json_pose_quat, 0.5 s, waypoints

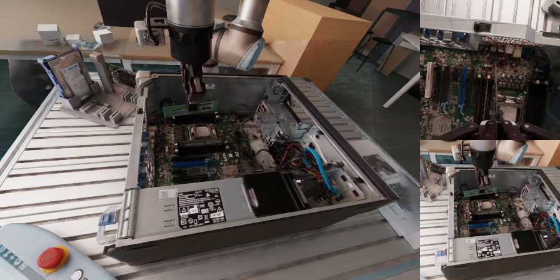R 373 -106 163, 0 5 -100, -99 -10 -1, 2. Camera 693 -158 410, -63 23 -75, 20 97 13
{"arm": {"position": [0.373, -0.106, 0.163], "rotation": [0.020, -0.743, 0.669, 0.015], "gripper": 0.002}}

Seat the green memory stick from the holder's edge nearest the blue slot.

{"arm": {"position": [0.413, -0.071, 0.077], "rotation": [0.024, -0.701, 0.713, 0.020], "gripper": 0.000}}
